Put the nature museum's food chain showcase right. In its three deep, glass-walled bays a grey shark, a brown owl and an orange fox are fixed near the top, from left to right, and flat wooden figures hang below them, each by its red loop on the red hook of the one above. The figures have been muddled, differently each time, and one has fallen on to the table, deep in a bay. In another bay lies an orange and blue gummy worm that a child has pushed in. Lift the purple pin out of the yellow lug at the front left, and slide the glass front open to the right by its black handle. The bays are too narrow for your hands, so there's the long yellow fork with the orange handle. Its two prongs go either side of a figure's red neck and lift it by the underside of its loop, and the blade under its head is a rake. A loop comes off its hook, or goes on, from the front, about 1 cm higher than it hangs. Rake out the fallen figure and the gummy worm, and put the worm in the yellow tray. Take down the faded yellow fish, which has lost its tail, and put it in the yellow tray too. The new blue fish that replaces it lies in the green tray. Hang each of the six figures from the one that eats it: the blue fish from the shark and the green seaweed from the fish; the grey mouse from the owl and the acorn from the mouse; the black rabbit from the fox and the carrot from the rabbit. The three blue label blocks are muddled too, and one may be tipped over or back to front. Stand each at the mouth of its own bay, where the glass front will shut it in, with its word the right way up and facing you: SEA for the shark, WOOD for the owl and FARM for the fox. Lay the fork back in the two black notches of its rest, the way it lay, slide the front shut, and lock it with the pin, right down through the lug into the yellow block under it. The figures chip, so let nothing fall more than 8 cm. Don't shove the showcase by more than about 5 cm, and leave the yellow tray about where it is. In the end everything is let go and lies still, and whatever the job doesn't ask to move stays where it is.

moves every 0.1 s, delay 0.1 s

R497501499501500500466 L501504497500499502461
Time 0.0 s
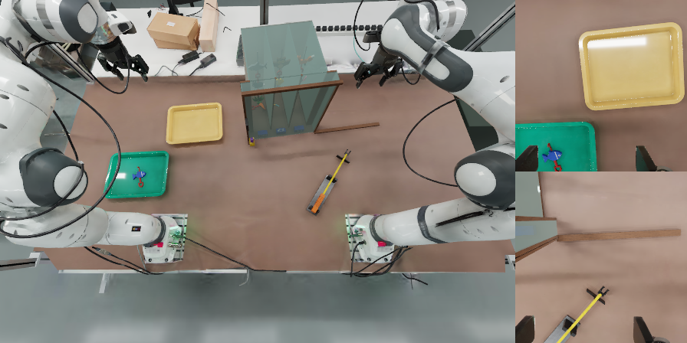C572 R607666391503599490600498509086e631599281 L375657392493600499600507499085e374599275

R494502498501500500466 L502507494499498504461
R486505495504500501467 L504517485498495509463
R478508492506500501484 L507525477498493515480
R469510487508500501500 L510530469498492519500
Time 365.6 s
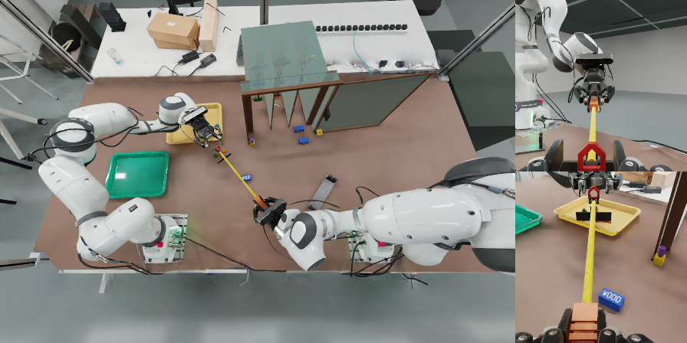C572 R494716287447553566578499563022e612599259 L447710345560496420420499440046e336655323

L498500499
L498500499
L498500498
L498500498
L498500498
L498500498
L496500501
L494499504
L488498514
L483497522
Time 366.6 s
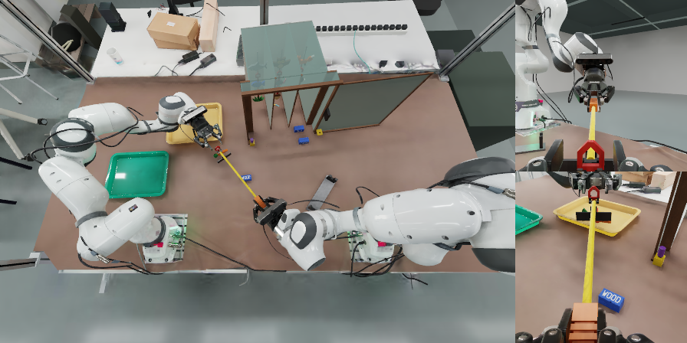C572 R494716287447553566578499563022e612599259 L447710346560496420420499440046e336655323

L478497530501499502500
L477498534501498504500
L479502532501495509500
L481505529501493512500
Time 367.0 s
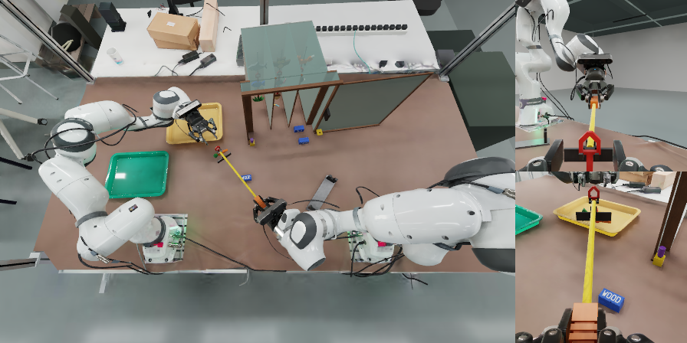C572 R494716287447553566578499563022e612599259 L440709354562498421421499438046e335656323

L484509523501490517500
L484511519502487521500
L483513517503485524500
L482513513504484526500
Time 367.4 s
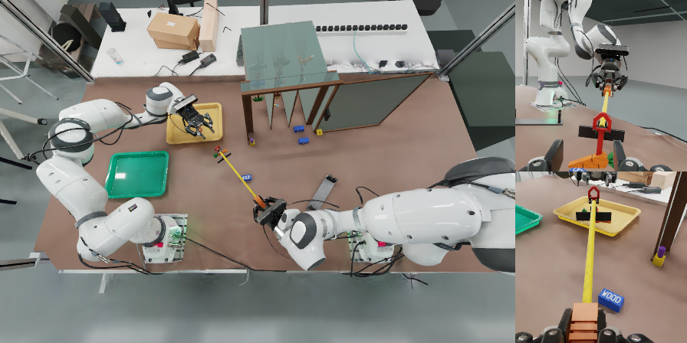C572 R494716287447553566578499563022e612599259 L435712364570508429430487429046e334652321

L481514509504484527500
L481515507504483528500
L482515507503483528500
L482515507503482527500
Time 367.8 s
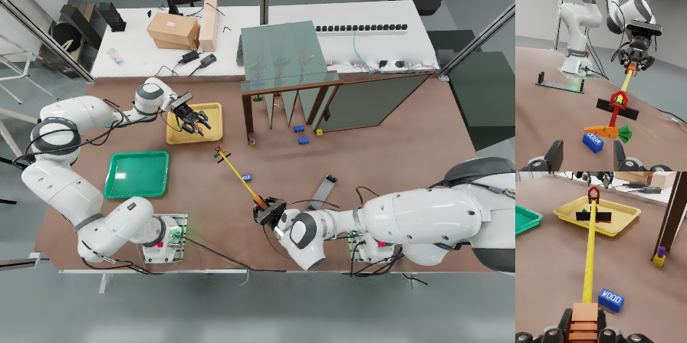C572 R494716287447553566578499563022e612599259 L431716369575525439444477421046e333643316

R503500500 L482515508503482527500
R507501502500502500490 L482514509503482526500
R517502505500504500490 L481513509502481526500
R527504507500506500490 L481513510502481525500
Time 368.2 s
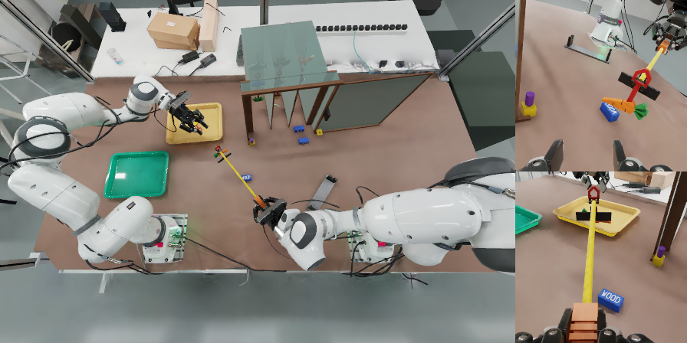C572 R494716287448553567579499562022e612599259 L426721374574548454466467412046e337629309

R539507510500509501490 L481512510502481524500
R549507512500511501490 L481511509502481523500
R546503510500510502490 L484508506502484518500
R549501509500510503490 L486507506502486517500
